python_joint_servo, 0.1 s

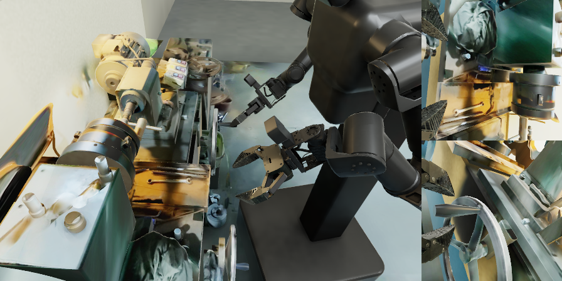R joints 54 -33 10 -117 -65 -11 0, 242 -232 1, 83 24 -51, -18 -75 -64, 52. L joints 23 18 19 -160 53 78 22, 371 222 196, 79 -14 -60, -16 -99 2, 95. Camera 516 666 790, -15 -71 -68, -98 19 2
right.servo_j([0.946, -0.575, 0.168, -2.036, -1.134, -0.198, -0.002])
right.gripper.move(0.052)
left.servo_j([0.396, 0.314, 0.337, -2.794, 0.917, 1.370, 0.387])
left.gripper.move(0.095)

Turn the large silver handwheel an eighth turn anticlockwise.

right.servo_j([0.946, -0.574, 0.168, -2.036, -1.132, -0.198, -0.002])
right.gripper.move(0.050)
